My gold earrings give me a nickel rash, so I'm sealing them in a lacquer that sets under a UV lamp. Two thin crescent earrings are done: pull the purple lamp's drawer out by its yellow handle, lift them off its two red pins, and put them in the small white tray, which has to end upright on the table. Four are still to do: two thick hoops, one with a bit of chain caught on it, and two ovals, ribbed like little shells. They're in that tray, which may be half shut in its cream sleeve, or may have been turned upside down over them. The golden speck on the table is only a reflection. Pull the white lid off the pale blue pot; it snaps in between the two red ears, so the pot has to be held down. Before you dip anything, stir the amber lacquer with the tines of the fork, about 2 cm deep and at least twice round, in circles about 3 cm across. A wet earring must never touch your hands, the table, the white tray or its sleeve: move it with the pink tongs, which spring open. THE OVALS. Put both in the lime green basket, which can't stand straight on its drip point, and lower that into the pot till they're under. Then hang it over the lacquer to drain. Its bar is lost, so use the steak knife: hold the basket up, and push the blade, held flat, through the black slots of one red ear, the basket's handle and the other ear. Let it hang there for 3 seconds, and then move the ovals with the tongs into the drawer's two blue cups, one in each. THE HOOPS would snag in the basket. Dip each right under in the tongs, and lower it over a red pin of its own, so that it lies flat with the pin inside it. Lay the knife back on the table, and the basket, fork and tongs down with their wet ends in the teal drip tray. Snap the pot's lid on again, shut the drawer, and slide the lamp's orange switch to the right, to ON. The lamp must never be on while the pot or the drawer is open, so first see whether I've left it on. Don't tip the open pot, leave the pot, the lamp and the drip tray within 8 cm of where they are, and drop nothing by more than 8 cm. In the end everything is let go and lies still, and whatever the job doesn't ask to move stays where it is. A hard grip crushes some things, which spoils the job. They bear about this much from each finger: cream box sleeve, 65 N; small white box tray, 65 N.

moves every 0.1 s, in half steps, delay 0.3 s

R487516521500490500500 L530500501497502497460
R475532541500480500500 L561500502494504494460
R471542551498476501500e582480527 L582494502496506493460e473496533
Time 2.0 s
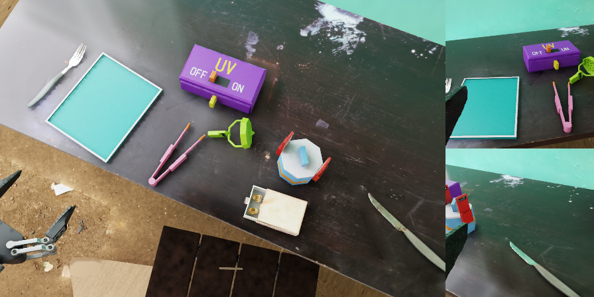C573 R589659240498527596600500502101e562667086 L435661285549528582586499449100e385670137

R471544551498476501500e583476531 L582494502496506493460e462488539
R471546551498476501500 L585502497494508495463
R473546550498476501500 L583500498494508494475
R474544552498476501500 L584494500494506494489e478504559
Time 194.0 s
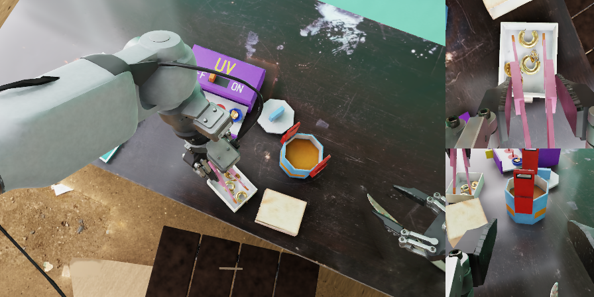C573 R570679282435546560568500573060e620626148 L501698297526594478434501425034e424587258

L502502499498500501465
L502500499500500500471
L502500499500500500471
L502500499500500500471
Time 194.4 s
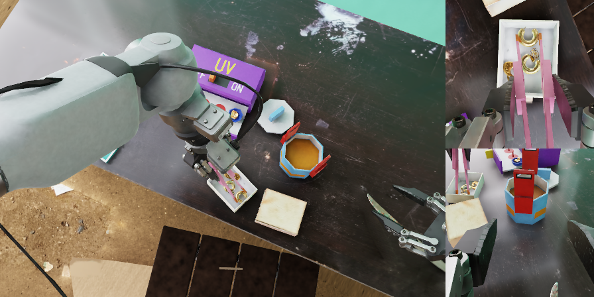C573 R570679282435546560568500573060e620626148 L501700297526594478434500425029e425588258

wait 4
L499478502
L497454505
L528434517511500501490
L553430524520498504490
L580430522525500507490
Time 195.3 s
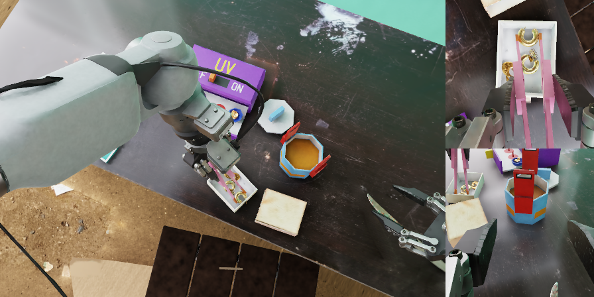C573 R570679282435546560568500573060e620626148 L501698297525594477434499425029e426586258

L588432521528500508490e551464491
L582444521528500508490e548478492
L574456515522500504490
L560468513518500505490
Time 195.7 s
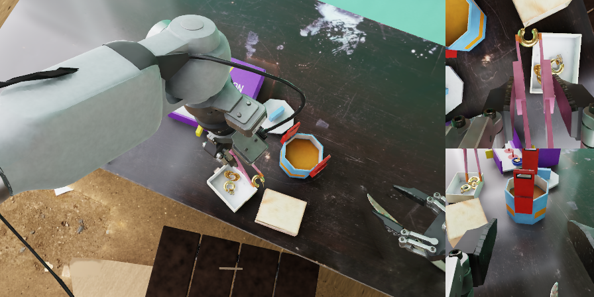C573 R570679282435546560568500573060e620626148 L511685302521597491435507424029e431578255

L540476513512500505490
L533490513511500503490e520510502
L527504515511498503490e512520507
L532510503508498500490
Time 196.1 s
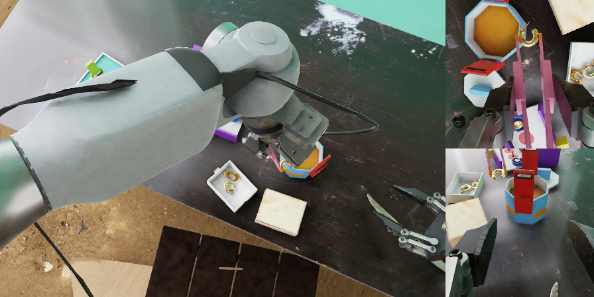C573 R570679282435546560568500573060e620626148 L525678305516599505435514425029e440575254

L528508504507500502490
L520504504507500502490
L514504506e506518506
L510506505504500501490e500522508
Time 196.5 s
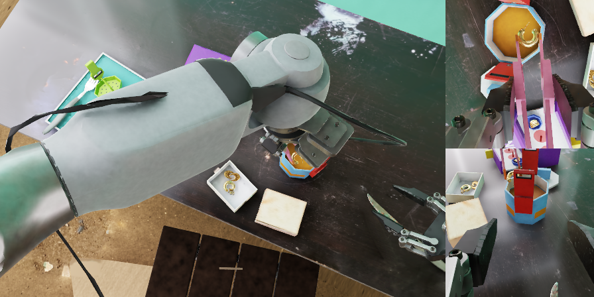C573 R570679282435546560568500573060e620626148 L530678307514598512436519426029e444577255

L515506502504500501490
L516504504
L513502502
L506500505e497514505
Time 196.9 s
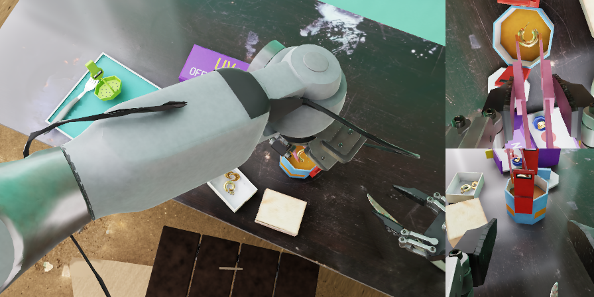C573 R570679282435546560568500573060e620626148 L533679308512598516435520426029e447579255

L501498504e493512504
hold
hold
hold
